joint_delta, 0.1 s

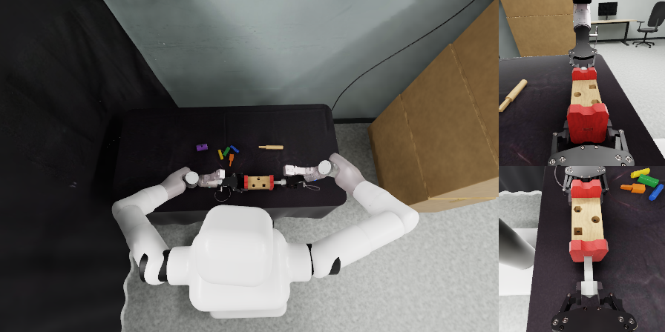R joints 78 68 -113 -93 38 -5 44, 348 -222 49, 3 63 -77, 100 -2 2, 26. L joints -54 39 102 -72 -54 -30 -38, 351 -21 42, -2 -97 -26, -100 2 -1, 60. Camera 19 -23 1189, 35 -2 -94, -4 -100 1

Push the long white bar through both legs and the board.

R497486502485507519483474 L500500500500500500500460
